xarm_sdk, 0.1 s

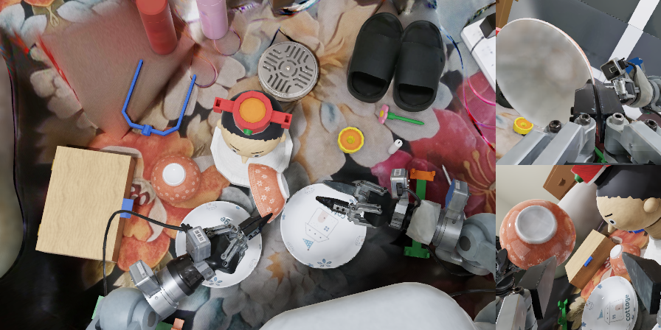R 289 -122 242, 53 84 -12, 53 -44 -73, 60. L 262 -5 303, 36 -93 10, -85 -29 44, 2. Camera 118 64 1436, 21 -5 -98, -24 -97 0
right.set_servo_cartesian([289.2, -122.4, 242.0, -99.3, -42.6, -25.8])
right.set_gripper_position(503)
left.set_servo_cartesian([261.8, -5.3, 303.0, 77.4, -63.4, 32.7])
left.set_gripper_position(20)

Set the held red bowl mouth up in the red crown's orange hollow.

right.set_servo_cartesian([313.5, -159.4, 209.7, -120.5, -46.4, -8.8])
right.set_gripper_position(567)
left.set_servo_cartesian([289.0, -1.5, 341.1, 94.4, -76.6, 9.6])
left.set_gripper_position(0)
